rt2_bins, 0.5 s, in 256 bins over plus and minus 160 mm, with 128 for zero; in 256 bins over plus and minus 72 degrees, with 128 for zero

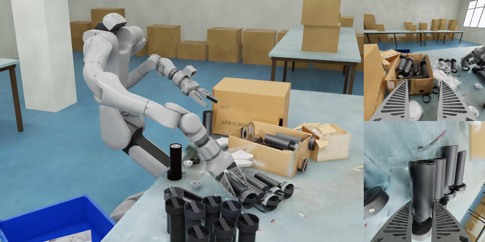R 694 -378 77, 56 18 -81, 57 63 53, 49. L 431 123 245, 85 -34 -39, -36 -93 3, 76. Camera 950 -1733 850, -32 88 -34, 94 34 0

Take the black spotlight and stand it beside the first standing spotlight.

0 82 190 188 169 160 120 177 166 33 158 121 117 98 91
